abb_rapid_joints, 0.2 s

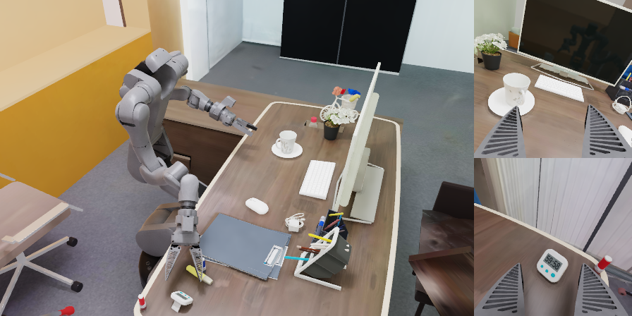R joints -70 10 32 -132 17 -71 -52, 394 -624 79, 26 -77 -58, -89 -42 15, 106. L joints 141 -17 -10 -167 -18 31 -11, 351 258 170, 93 -1 -38, 12 -94 31, 119. Camera 901 -1460 1240, -29 77 -56, 94 35 0
T_ROB_R: MoveAbsJ [-69.6,9.6,32.1,-131.8,17.0,-70.7,-52.5], vmax, fine, tool0;
T_ROB_R: g_MoveTo 106.2;
T_ROB_L: MoveAbsJ [141.5,-16.8,-9.9,-167.3,-17.6,31.1,-11.4], vmax, fine, tool0;
T_ROB_L: g_MoveTo 119.0;

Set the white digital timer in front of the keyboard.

T_ROB_R: MoveAbsJ [-66.2,11.7,32.9,-129.7,11.0,-70.1,-50.5], vmax, fine, tool0;
T_ROB_R: g_MoveTo 107.3;
